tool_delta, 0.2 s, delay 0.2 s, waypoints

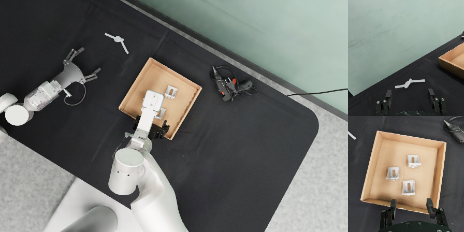R -59 773 42, 16 87 47, 95 0 -33, 58. L -267 808 232, 74 13 66, 59 35 -73, 70. Camera 889, 0 100 7, 100 0 0

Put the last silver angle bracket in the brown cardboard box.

done
